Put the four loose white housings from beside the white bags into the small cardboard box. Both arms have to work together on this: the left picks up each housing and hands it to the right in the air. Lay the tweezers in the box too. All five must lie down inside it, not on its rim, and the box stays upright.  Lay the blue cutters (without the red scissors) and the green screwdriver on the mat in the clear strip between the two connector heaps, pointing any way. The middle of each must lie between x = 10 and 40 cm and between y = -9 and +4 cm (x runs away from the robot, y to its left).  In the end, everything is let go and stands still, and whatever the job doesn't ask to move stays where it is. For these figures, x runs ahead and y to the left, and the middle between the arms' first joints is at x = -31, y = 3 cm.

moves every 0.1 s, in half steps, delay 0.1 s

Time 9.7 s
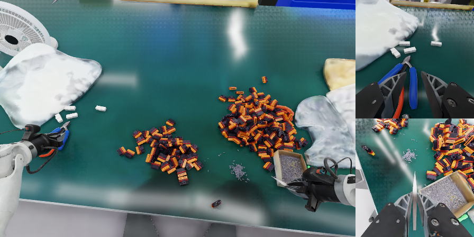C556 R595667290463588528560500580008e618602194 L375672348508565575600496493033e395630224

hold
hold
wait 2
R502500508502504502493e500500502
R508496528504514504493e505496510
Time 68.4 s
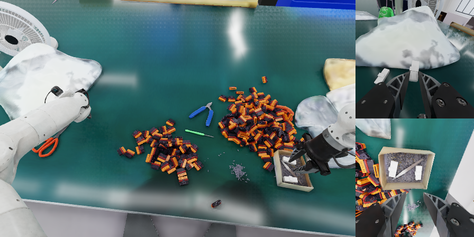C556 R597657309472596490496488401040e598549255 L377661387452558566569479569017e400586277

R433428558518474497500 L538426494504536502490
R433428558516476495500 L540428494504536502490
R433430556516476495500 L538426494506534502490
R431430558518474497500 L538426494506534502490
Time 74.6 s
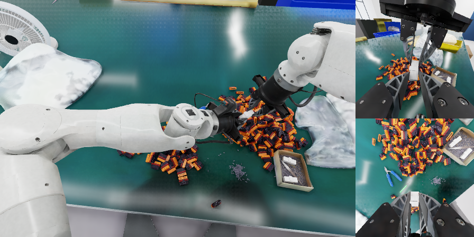C556 R560624339480598510540517410017e578537259 L554626337581542540546497411032e426583295

hold
hold
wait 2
L488490495
L477482489
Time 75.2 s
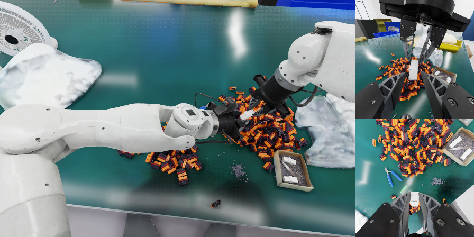C556 R560624339480598510540517410017e578537259 L553626336581543540546497411033e425582294

L465468484
L459462478
L473472488
L494488496
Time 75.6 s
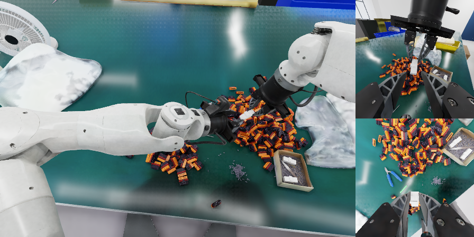C556 R560624339480598510540517410017e578537259 L546620333581542541546497411033e419581291

hold
hold
R526514496500508502490e512504497
R595554486496528508490e544518491
R674604458493550514490e583538483
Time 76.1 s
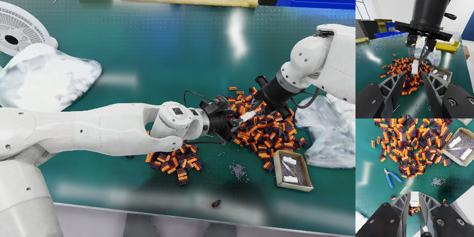C556 R568628338479597511532517407017e583540258 L546620333581542541546497411033e418580291

R711650414487564519490e607556472
R701670372483568519490e608564462
R652656363485558515490e590560461
R588606397489538511490e558542469
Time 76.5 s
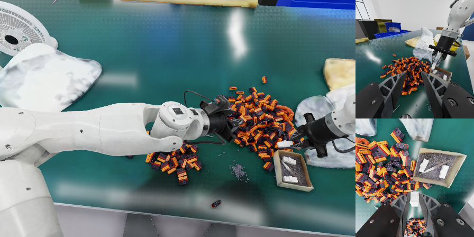C556 R608660317474596513487510401017e598548253 L546620333581542541546497411033e418580291

R529544454494516506490e525520487
R506508494
hold
hold
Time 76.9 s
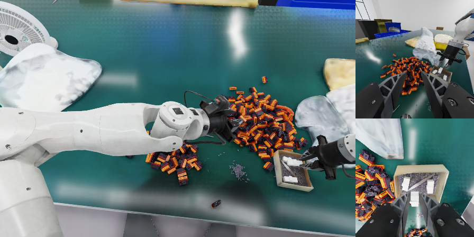C556 R611665311473595512480507402017e604552250 L546620333581542541546497411033e418581291

hold
L489504517500496500500e496502498
L456516563494480500500e488506493
L405538626488460503500e473514486
L348562673482442503500e463524480
L285584695478428503500e454528471
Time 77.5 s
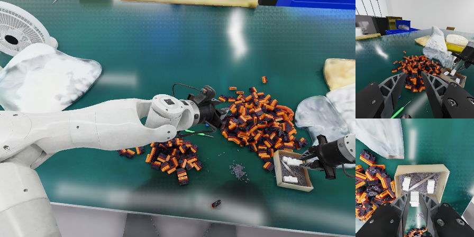C556 R612665311473595512480507402017e604552250 L529626355569547556566492426033e414583288

L223604691474418506500e448530463
L316570609484450505500e469518476
L289578586482446505500e468520474
L193606586476424505500e458524462
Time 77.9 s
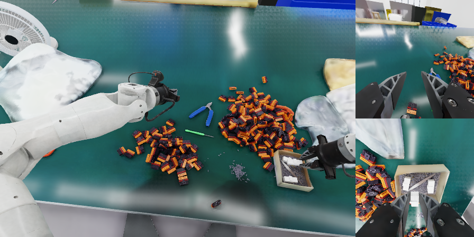C556 R612665311473595512480507402017e604552250 L487641382539557572592486462033e406587283

L253582561482442507500e466518468
L257580518482444507500e470516468
L187592490478428505500e463520458
L251572485484446507500e470514464
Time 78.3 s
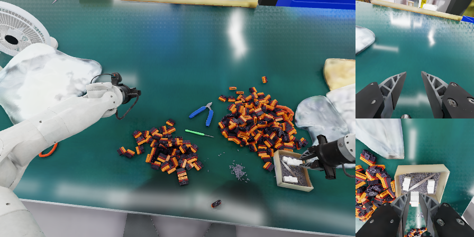C556 R612665311473595512480507402017e604552250 L425660391498569572598488514033e400590276

L279562455486452507500e476512469
L247562427484442507500e474512463
L296548436486454509500e478510469
L352532437490466505500e485508477
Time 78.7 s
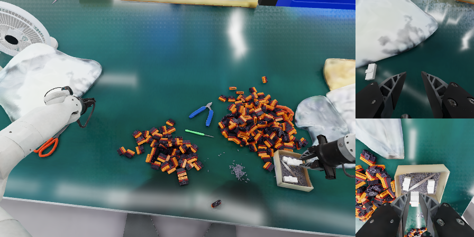C556 R612665311473595512480507402017e604552250 L381671379471575560588496547033e394593269

L362526434492468502500e487506477
L368524434492470506500e487504479
L450512471496488502500e496502492
L492504494
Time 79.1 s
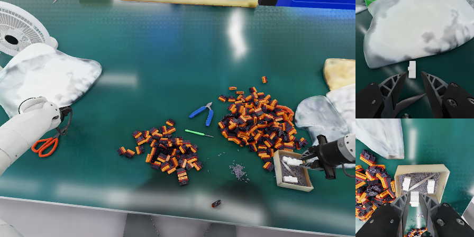C556 R612665311473595512480507402017e604552251 L362674370461577551579500561033e392594266

L498502498
L498502496
L498502498
L498502498
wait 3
R498510498 L498506500
R498520498 L496512502
R498528496 L496516504500502502500
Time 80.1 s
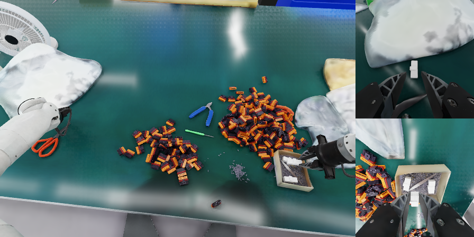C556 R611667311473595513480507402017e604553251 L361675370461577551579499561033e392594266

R498530496 L498518502
R500528496 L496518502
R500528496500502500490 L496516502
R500528498 L496516504498502500500
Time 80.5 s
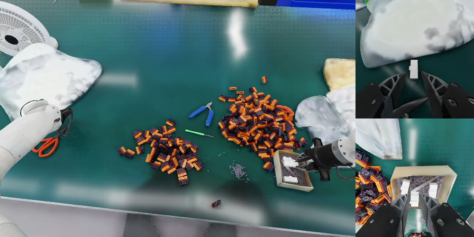C556 R611672311473595513480508402017e605555253 L360678371461576552580500560033e393595268

R498528496 L496518504
R500522496 L496514502
R502516496 L498510500
R502508498500500500514 L498504500500500500467
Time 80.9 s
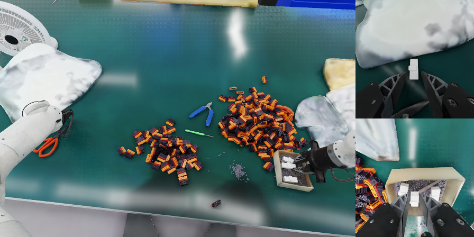C556 R611676311473595513479507402017e605558254 L360681371462577551580500560033e394596269

R500504498500500500510 L500502500500500500467
R500502498500500500507 L500502500500500500481
L500502500500500500484
L500500500500500500484
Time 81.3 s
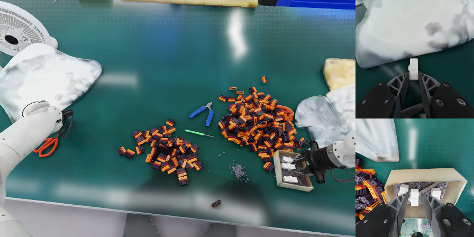C556 R611676311473595513479507403027e605558254 L360681371462577551580500560017e394596269

L500500500500500500484
R500484498 L506482500
R500464498 L512464499502502500490
R485442513502494500500 L546444495504510502490
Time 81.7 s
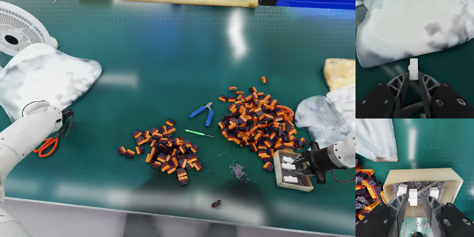C556 R611674310473595512479506402027e604556254 L361678371462577551581500559017e393595267

R467430524504488498500 L576432490504516502490
R446426537506480496514 L596426492506520500490
R434424544506476496514 L594426491506520500490
R430426544506474494508 L593426489504518500490
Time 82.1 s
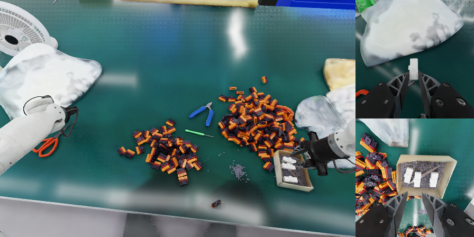C556 R601660316473596511491509401039e600549252 L377665368467575557587501549017e388591259

R430428544506476494500 L593424489504518500490
R428428542506476496500 L596424490506520500490
R430428542506474496500 L591426489506520500490
R430428542506474494500 L591426489506520500490
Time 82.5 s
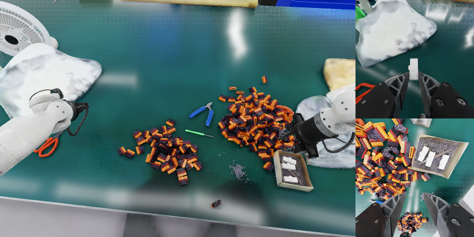C556 R587647323474596509509512401040e592542254 L395652365475574562593500538017e386589253

R430428542506476494500 L591424489506518500490
R430428542506474494500 L591426487506518502490
R430428542506474494500 L591424487506520502490
R428430542506476494500 L591426487504520500490
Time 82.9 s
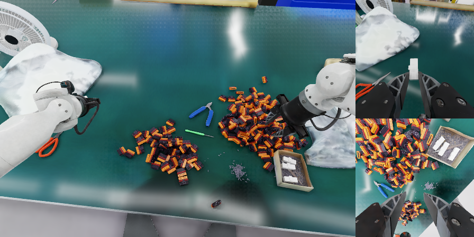C556 R573632332476597508526515405040e584538256 L413638362483572567597500525017e386588252

R430432542506476494500 L589424489506518502490
R444446533506480496500 L574438492506516502490
R457460525504484498500 L556452493504512502490
R479482511502492498500 L526474496
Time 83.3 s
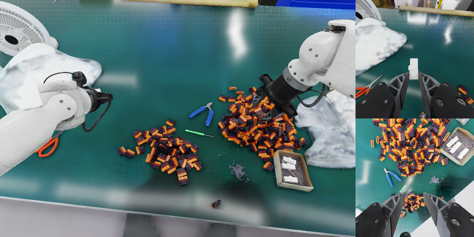C556 R561621338477597508540517410040e578536258 L428627359489570570599500515017e386586254

R492494506 L512486499
L500496500
L500496500
L500496500
L500496500
L500496500
hold
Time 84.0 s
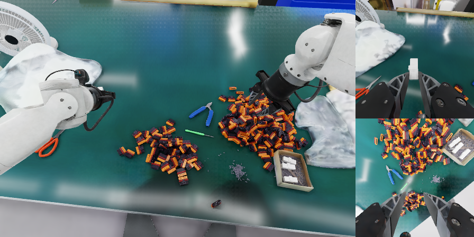C556 R560620339478597508541517410040e576536259 L429625359490570571599500514017e387586255

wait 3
L514498507502506502490e502498508
L556492525504520506490e512494529
L617488541509538510490e528492560
L677490548513556513490e545494586
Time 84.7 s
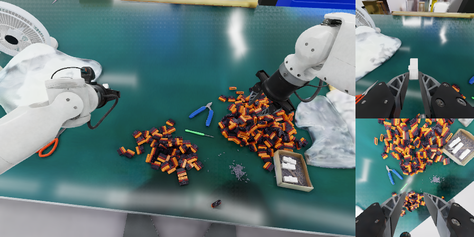C556 R560620339478597508541517410040e576536259 L441623364497566575600504500017e391585261

L730502535513570513490e562502603
L771514506511578511490e581514611
L791522469508582508490e597528609
L792528431506582504490e608540598
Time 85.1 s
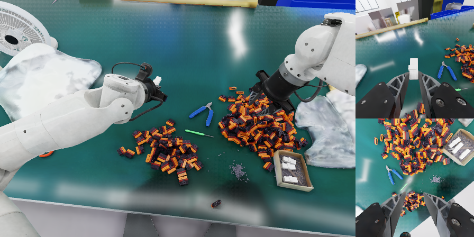C556 R560620339478597508541517410040e576536259 L494623366534560573584515449017e405587280

L775528400504576502490e613548584
L742524384500568498490e610552566
L696516384498558494490e597550544
L641510404498542494490e576542528
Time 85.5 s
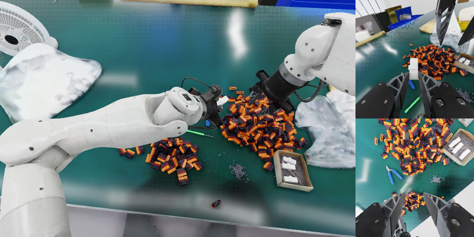C556 R560620339478597508541517410040e576536259 L544626345565557549549517415017e424595294

L581506439498524496490e547528513
L531502476498508498490e520512505
L506502496
hold
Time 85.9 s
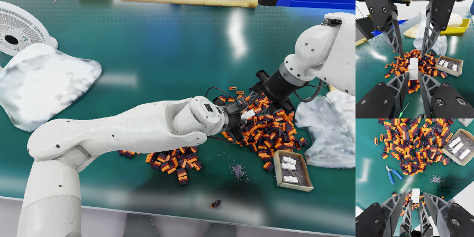C556 R560620339478597508541517410040e576536259 L553627337571557542541516410017e432600297

L502504498
hold
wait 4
R500508500498500502490
R500514498498502502490
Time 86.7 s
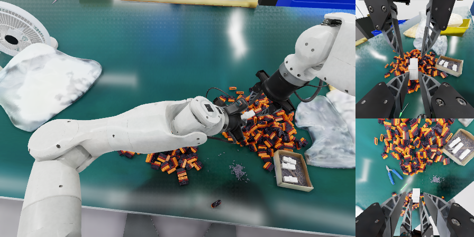C556 R560620339477597508541517410036e576536259 L554627337571557542541516410017e432600297

R500516498498502502494
R500514498
R500512498
R500512496
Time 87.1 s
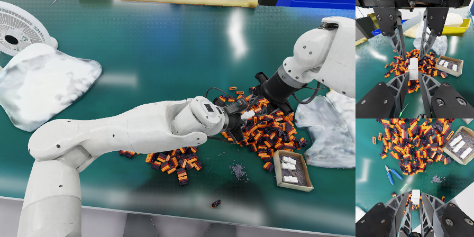C556 R560623339477597508540517410031e577537260 L554627337571557542541516410017e432600297

R502512498
R502512498
R502508498498500502470
R500504498498500502470
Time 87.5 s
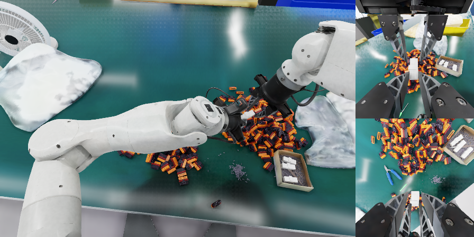C556 R560624338477597507540517410017e577537260 L554627337571557542541516410017e432600297

R500502500500500502484
R500502500500500502484
R500502500500500502484
hold
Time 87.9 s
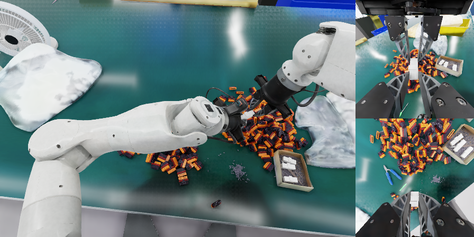C556 R560625338476597507540517410017e577538260 L554627337571557542541516410017e432600297

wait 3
L500498500500500500518
L500498500500500500518
L500498500500500500514
hold
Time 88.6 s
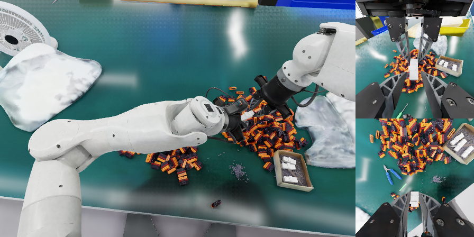C556 R560625338475597507540517410017e577538260 L554627337571557542541515410033e432600297

hold
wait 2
L488490493
L475478485
L454458475
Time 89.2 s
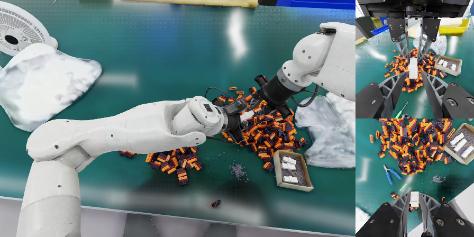C556 R560625338475597507540517410017e577538260 L551625335571557542541515410033e428598296

L440446465e437452478
L434438462e430440472
L432436464
L444450469
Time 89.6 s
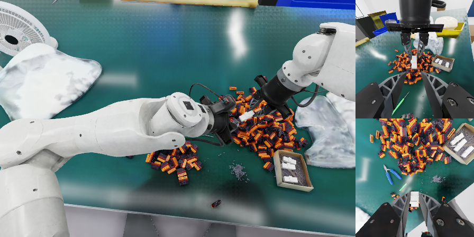C556 R560625338475597507540517410017e577538260 L538614328571558541541515410033e418591291

L457458476
L477480487e477472483
L494492498e490478493
hold
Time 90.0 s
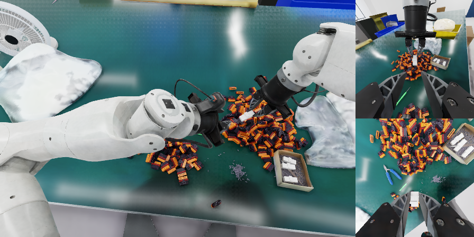C556 R560625338475597507540517410017e578538260 L533609325571557542541516410033e412587288

hold
hold
R530514496500508500490e512504497
R607550480496528504490e547516487
R691602441488552509490e591536473
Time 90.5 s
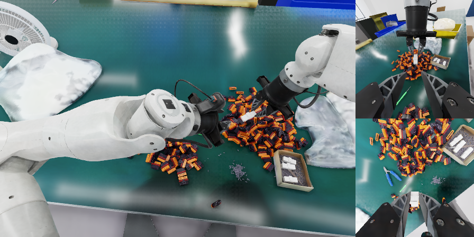C556 R569628337476597509533517407017e583540258 L533609325571557542541516410033e412586287

R728650389483566513490e618554459
R705674346479568517490e617566449
R649662335479558517490e597564450
R579612379485536511490e562546464
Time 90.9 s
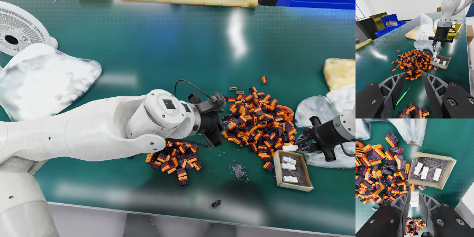C556 R611659311472596508488505401017e600548252 L533609325571557542541515410033e412586287

R525548446492514506490e527522482
R501510490
hold
hold
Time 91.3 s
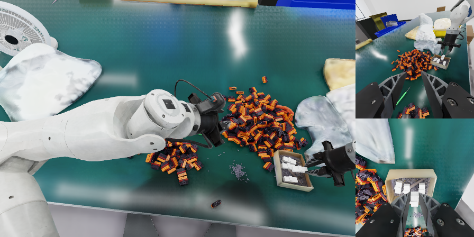C556 R614665304470595507482502402017e606553248 L533609325571557542541515410033e412586287

hold
R498512498
R498522498
R498528496
R500528496
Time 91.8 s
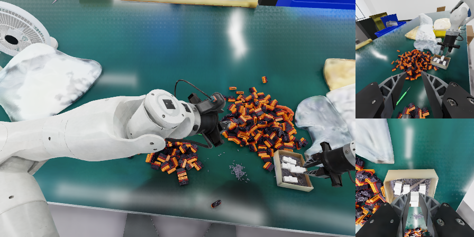C556 R613668304470595507482502402017e606554249 L533609325571557542541515410033e412586287

R500528498
R500528498
R500528498
R502528496
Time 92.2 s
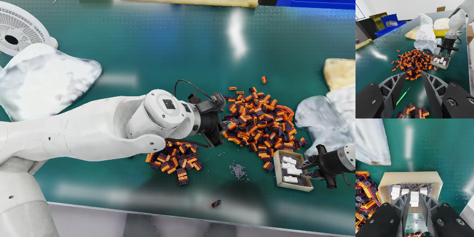C556 R613674304470595507482502402017e607557251 L533609325571557542541515410033e412586287

R502522496
R500516496
R500508500500502500514
R500504500500502500510
